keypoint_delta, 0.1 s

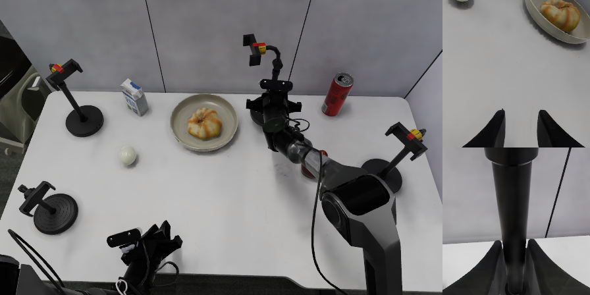R 140 713 596, 7 42 90, 100 0 -8, 16. L -148 756 223, 12 55 83, 89 -43 15, 23. Camera 846, -1 86 51, 100 1 0

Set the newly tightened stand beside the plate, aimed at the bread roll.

R500502500516502499484502501 L500500500496502499504498501
